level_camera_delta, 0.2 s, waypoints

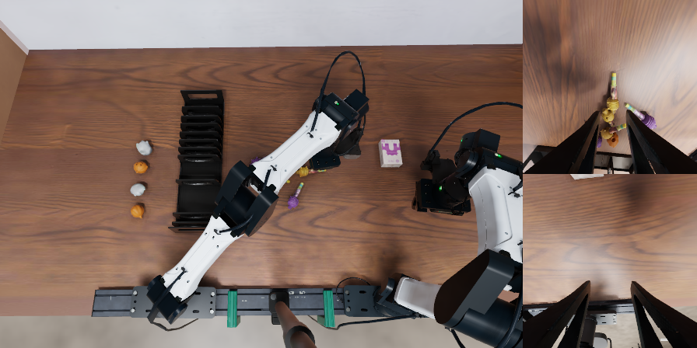R 384 778 198, 0 100 0, 99 0 -11, 50. L 138 816 329, 0 100 1, 16 1 -99, 34. Camera 899, -1 94 34, 100 1 0

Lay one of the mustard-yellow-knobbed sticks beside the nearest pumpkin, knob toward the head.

R500500500500500500501 L497514500498501500499
